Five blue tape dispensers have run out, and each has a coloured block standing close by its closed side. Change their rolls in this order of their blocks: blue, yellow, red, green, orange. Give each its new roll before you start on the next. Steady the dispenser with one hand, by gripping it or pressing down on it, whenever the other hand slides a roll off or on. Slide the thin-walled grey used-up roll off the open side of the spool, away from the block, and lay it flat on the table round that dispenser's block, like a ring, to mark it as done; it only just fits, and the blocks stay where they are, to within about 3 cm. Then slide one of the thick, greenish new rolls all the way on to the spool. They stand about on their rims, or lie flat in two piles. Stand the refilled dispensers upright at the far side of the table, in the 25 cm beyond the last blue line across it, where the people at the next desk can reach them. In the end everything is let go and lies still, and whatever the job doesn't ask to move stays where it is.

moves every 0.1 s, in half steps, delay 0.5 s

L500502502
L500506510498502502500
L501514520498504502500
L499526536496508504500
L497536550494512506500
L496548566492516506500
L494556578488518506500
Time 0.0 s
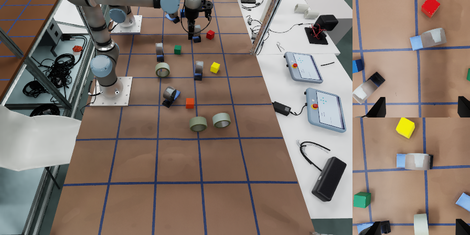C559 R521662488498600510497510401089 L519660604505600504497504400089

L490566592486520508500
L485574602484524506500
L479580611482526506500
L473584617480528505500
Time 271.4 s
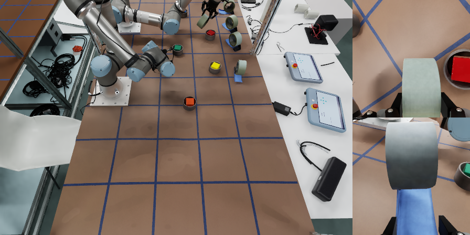C559 R475716489481560577595490531054 L556701588476594526578534448048

L356466294491448464490
L349466304487448466490
L345466314485448468490
L341466328483450472490
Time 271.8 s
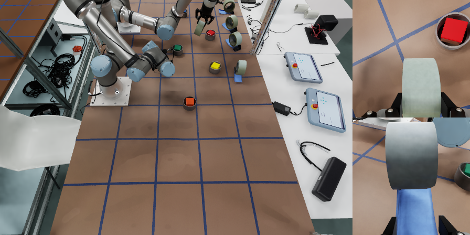C559 R475716489481560577595490531054 L546697565486596524591522464048

L342468342481452474490
L344470358481454478490
L349472372481458480490
L357474388482462484490
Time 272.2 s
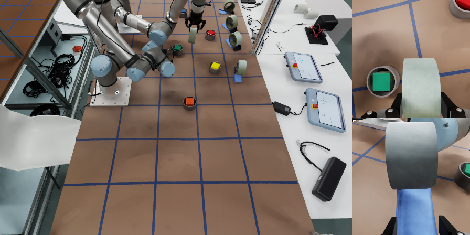C559 R475716489481560577595490531054 L527693536497598519599505487048

L369478403482466486490
L384480419484470490490
L400484435486474492490
L421486450488480494490
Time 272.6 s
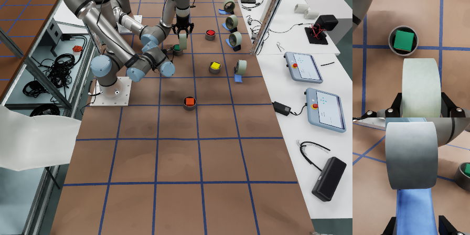C559 R475716489481560577595490531054 L511690520504599512600496505048

L443490466492486496490
L463494479494490498490
L480496489496494498490
L490498494
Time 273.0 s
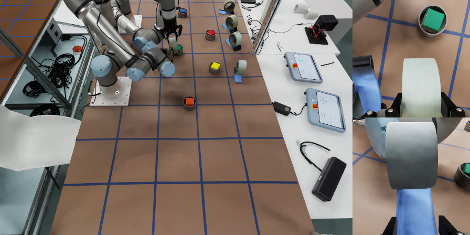C559 R475716489481560577595490531054 L495687507508599506598491520048

L496498498
hold
hold
hold
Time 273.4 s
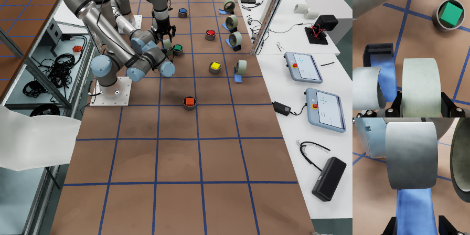C559 R475716489481560577595490531054 L487686502509600503596490527048

hold
hold
hold
L494504502
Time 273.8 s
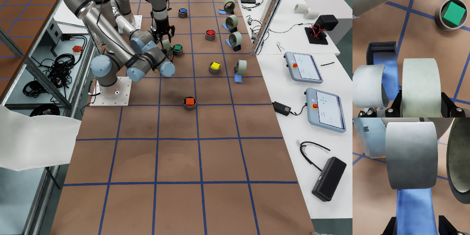C559 R475716489481560577595490531054 L486686502510599502595490528048

L490506502496500498490
L484510504494500498490
L480512505492500498490
L480510503494500498490
L482508500
L478506497
L472504495
L468504491
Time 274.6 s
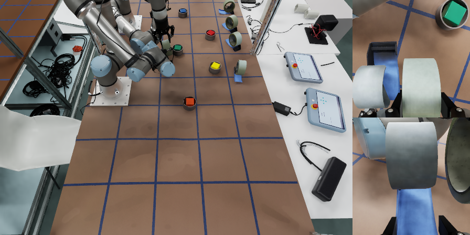C559 R475716489481560577595490531054 L485686502511599501595490529048

L464504491
L462504489
L462506489
L460506489
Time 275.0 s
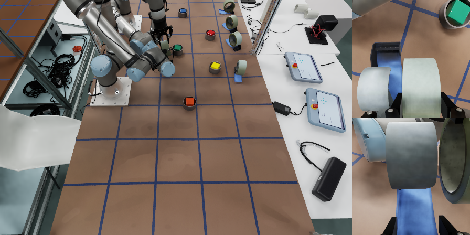C559 R475716489481560577595490531054 L483687502511599498595490529048

L460506489
L460506489
L460504489
L464504491
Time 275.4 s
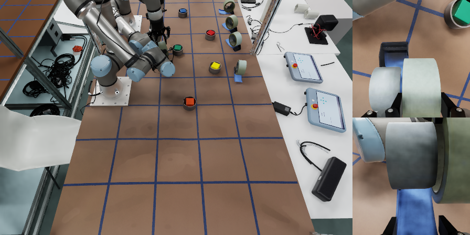C559 R475716489481560577595490531054 L479687501511599498595490529048

L468504493
L476504495
L480502495
L488506498
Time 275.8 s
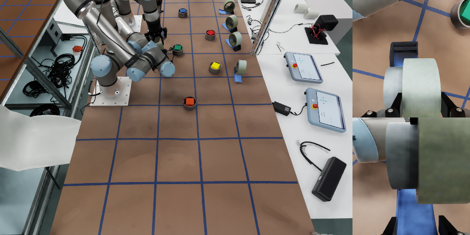C559 R475716489481560577595490531054 L474688499511599498595490529048

L492508500
L496508502500500500540
L496508502500500500540
L498506502500500500540
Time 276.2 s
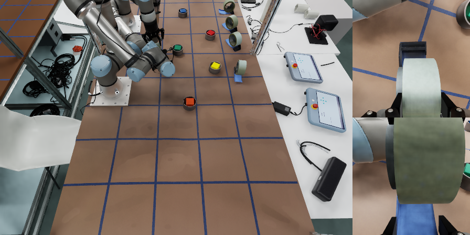C559 R475716489481560577595490531054 L470688498511599498595490529048

L498504500500500500540
L498502500500500500532
L498500500502500500516
L498490500
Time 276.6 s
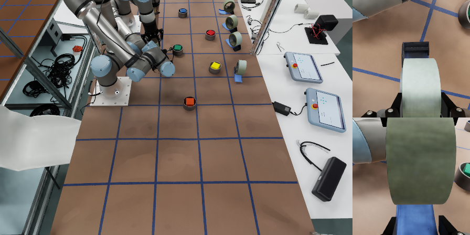C559 R475716489481560577595490531054 L469689498511599498595490529048

L498480500
L498470500
L496460500
L496458500
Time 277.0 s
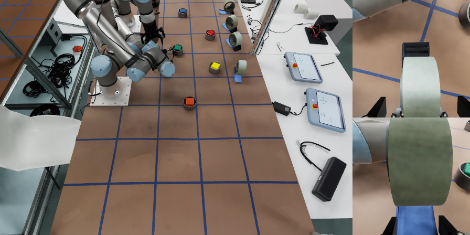C559 R475716489481560577595490531054 L469690498512599498595489529088

L496456500
L496456500
L496454500
L498464500
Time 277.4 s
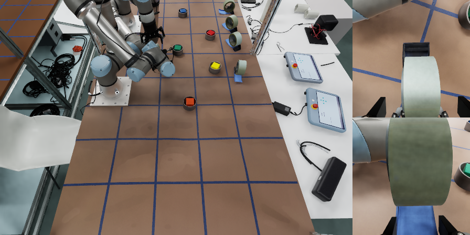C559 R475716489481560577595490531054 L469688498511599499595489529088

L498474500
L500484500
L500490500
L500494500
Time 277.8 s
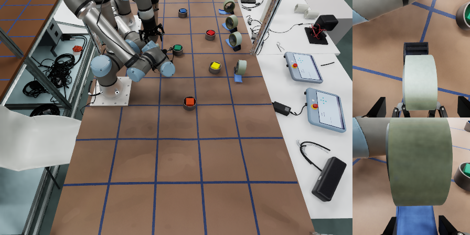C559 R475716489481560577595490531054 L468684498511599499595489529088

hold
hold
hold
hold
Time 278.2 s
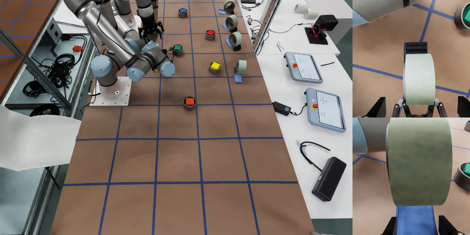C559 R475716489481560577595490531054 L468680498511599499595489529088

hold
R510504492498504502490
R535508469492512504490
R572516434484528506490
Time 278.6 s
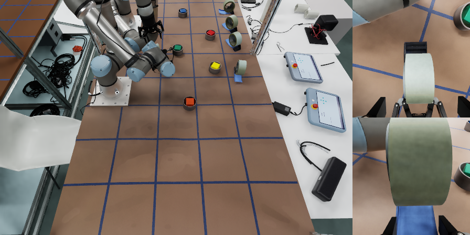C559 R475716489481560577595490531054 L468679498512599499595489529088

R613522391474544511490
R644526350466560513490
R665528317464572515490
R671524297464578515490
R632518338472562511490
R620514341476560511490
R600510357480554509490
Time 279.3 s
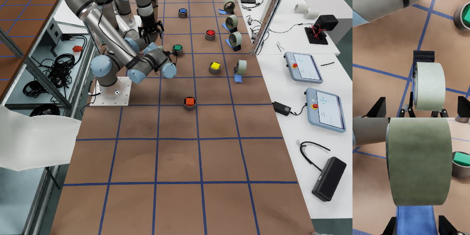C559 R482717482487564576597494522054 L468680498512599499595489529088

R579506380484544506490
R556504414490532504490
R533502445494520502490
R517502470496510502490
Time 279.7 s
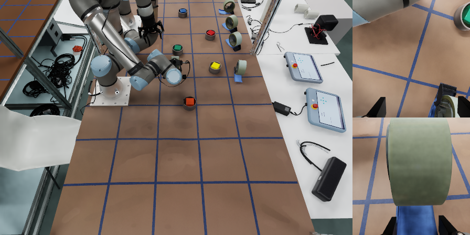C559 R501720461503574567600501494054 L468680498512599499595489529088

R510500486
R504500492
R502500496
hold
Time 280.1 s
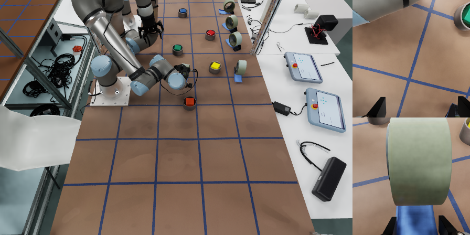C559 R512721446514579560596503474054 L468680498512599499595489529088

hold
R512500494500502500490
R541498473498508500490
R587498446496516500490
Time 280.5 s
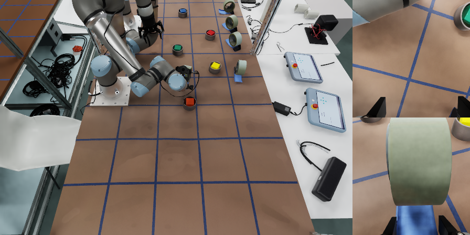C559 R513721444515579559596503472054 L468680498512599499595489529088

R642496412494526500490
R697498383492536500490
R744500359492546500490
R701502389494538500490
R725508382496544500490
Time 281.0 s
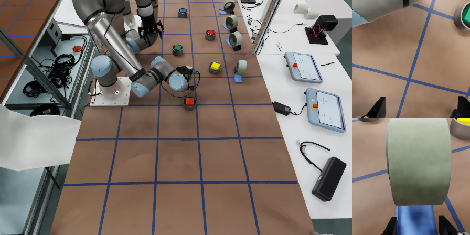C559 R514721443515580558595503470054 L468680498512599499595489529088

R745514379498548498490
R698512407498538498490
R721518402500542496490
R732526406504546494490
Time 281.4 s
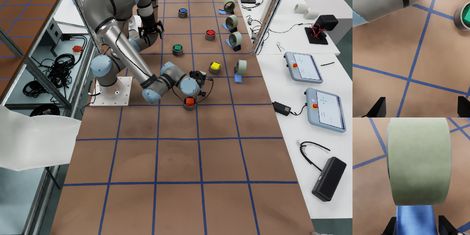C559 R535721430522582553591503458054 L468680498512599499595489529088

R746532407506548492490
R694528431506538492490
R684530441508538492490
R663530454508534492490
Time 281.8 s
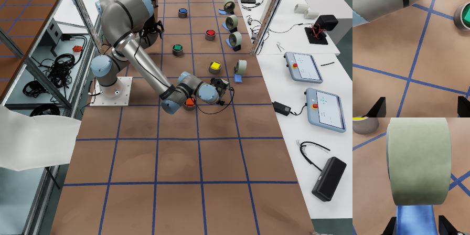C559 R562722416532583546581502442054 L468680498512599499595489529088

R645528464508530492490
R615522473508524494490
R578516484506516496490
R546510493504510496490
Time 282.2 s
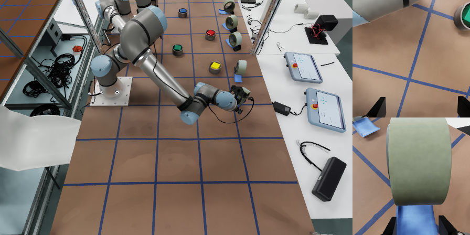C559 R589725405542581541569500428054 L468680498512599499595489529088

R524504499
R512502502
R506500502
hold
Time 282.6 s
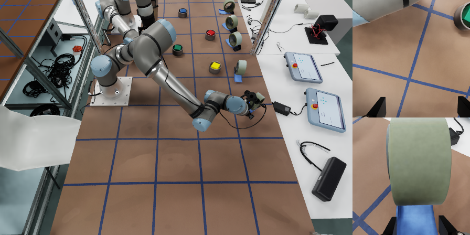C559 R607729399550579537559501419054 L468680498512599499595489529088

hold
hold
hold
hold
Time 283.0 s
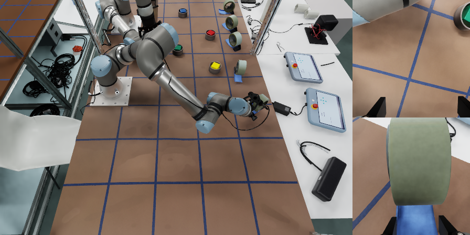C559 R610730399551578536557501418054 L468680498512599499595489529088

hold
R500508500502498498490
R500516502
R500522502504500494490
R500528500506500494490
R500532498504500494490
R498534498
R498534498
R498532498
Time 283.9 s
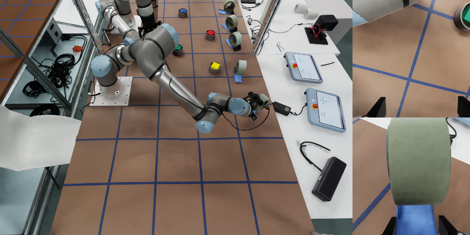C559 R611730399552577537557501418054 L468680498512599499595489529088

R498526498
R498520498
R498514498
R498510498
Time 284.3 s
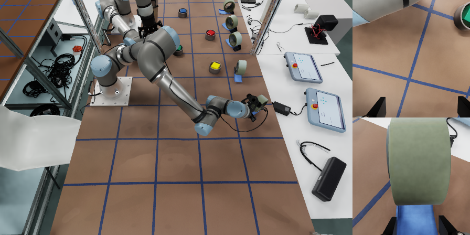C559 R611733399554575538557501418054 L468680498512599499595489529088

R498508496502500500535
R498506496502500500535
R500506498500500500535
R500504498500500500535
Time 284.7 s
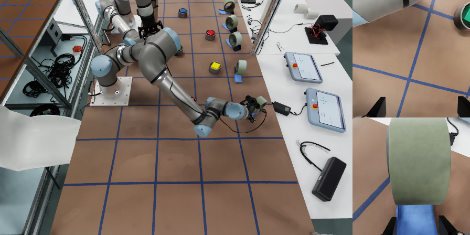C559 R611737400554575539557501418054 L468680498512599499595489529088

R500500498500500500535
R500500498500500500520
R496492494500500500505
R490484492
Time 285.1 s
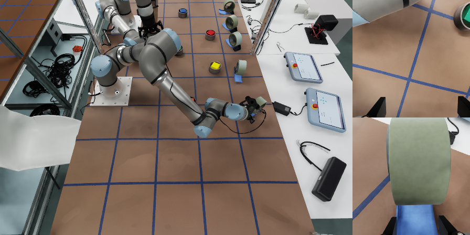C559 R611738399554574539557501418054 L468680498512599499595489529088

R484476490
R480470489
R480466487
R478464487
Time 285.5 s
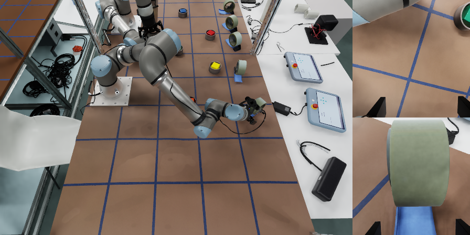C559 R611738399554574539557501418089 L468680498512599499595489529088

R478464485
R478464485
R478464485
R478464487
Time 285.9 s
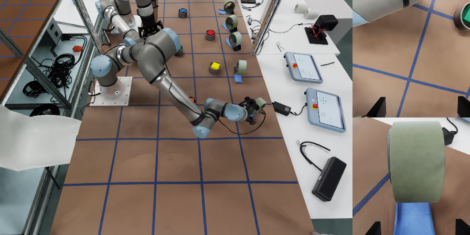C559 R609736398554574539557501418088 L468680498512599499595489529088

R482472490
R488478494
R492486496
R496490500
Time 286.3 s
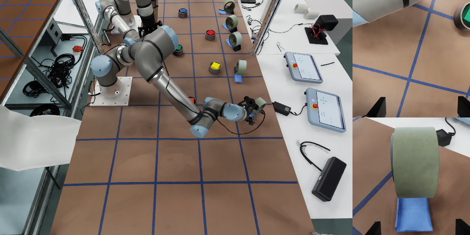C559 R607732396554574539557501418088 L468680498512599499595489529088

R498492500
R498494502
R498496502
hold
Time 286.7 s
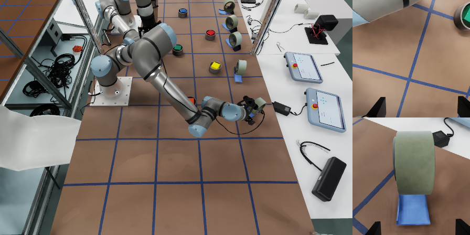C559 R604729394554574539557501418088 L468680498512599499595489529088

hold
hold
hold
hold
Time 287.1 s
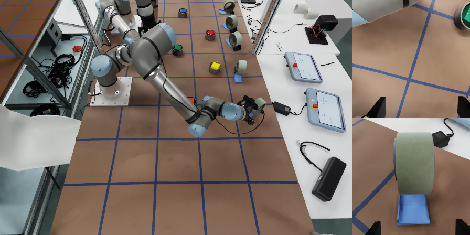C559 R604729394554574539557501418088 L468680498512599499595489529088

hold
hold
hold
hold
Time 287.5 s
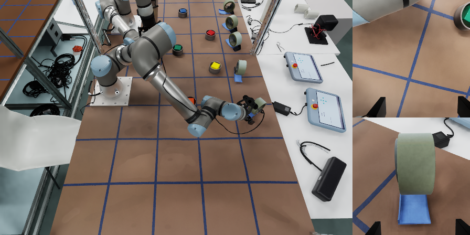C559 R604728394554574539557501418088 L468680498512599499595489529088

hold
hold
hold
hold
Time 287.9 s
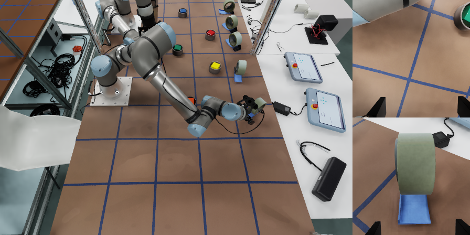C559 R604728394554574539557501418088 L468680498512599499595489529088

hold
hold
hold
hold
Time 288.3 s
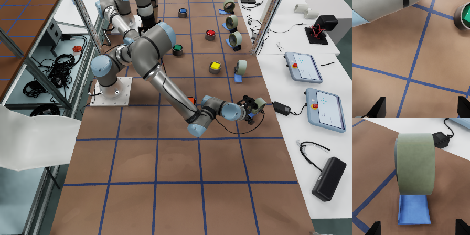C559 R604728394554574539557501418088 L468680498512599499595489529088

done
